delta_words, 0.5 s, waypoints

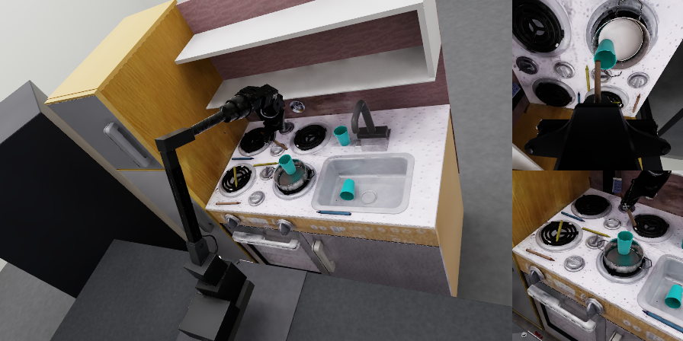R -246 589 751, -37 90 22, -31 10 -95, 7. Camera 749, -31 64 70, 90 44 0

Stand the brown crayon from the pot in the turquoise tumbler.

R left 13 down 20 away 9 tipnear 3 cw 5 tipleft 9 close 7
